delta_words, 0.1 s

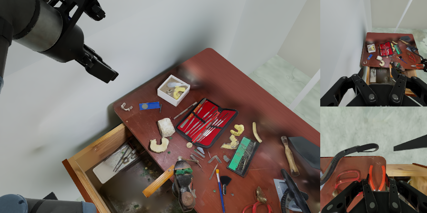R 261 821 19, 0 100 0, -79 0 -62, 51. L -128 414 376, 35 88 33, 67 1 -74, 88. Camera 851, 0 84 54, 100 0 0

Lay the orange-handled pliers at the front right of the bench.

R down 11 tipaway 0 close 40
